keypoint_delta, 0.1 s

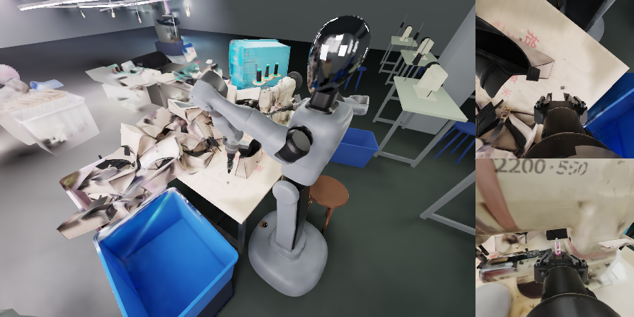R 367 775 1510, -56 50 66, 77 1 64, 19. L -44 829 813, -10 99 7, -3 7 -100, 39. Camera 928, 1 67 74, 100 -1 0

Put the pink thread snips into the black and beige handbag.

R500500500515500512485500488 L490548490509498478499506487
